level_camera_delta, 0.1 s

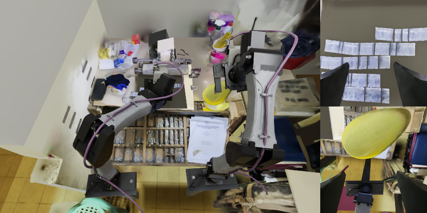R 254 550 405, -3 88 47, 100 -1 7, 87. L -22 704 502, -6 57 82, 100 7 2, 78. Camera 745, -1 86 51, 100 1 0

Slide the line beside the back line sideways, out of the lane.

R500500500 L545492526501507499501
